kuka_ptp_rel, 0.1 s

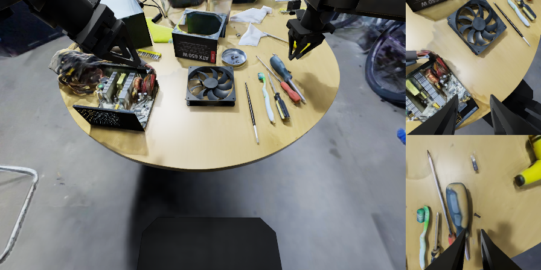R joints -87 32 105 -65 -101 -16 72, 686 -244 62, 1 3 -100, 26 -96 -2, 20. L joints 77 -56 -73 114 97 13 -69, 522 169 178, 17 -45 -88, -68 -69 23, 39. Torso joints 120. Base. Camera 219 25 407, 50 0 -87, 0 -100 0

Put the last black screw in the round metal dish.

R: PTP_REL {A1 0.00, A2 0.00, A3 0.34, A4 0.00, A5 0.11, A6 0.12, A7 -0.17}
R: GRIP(20.7)
L: GRIP(40.3)
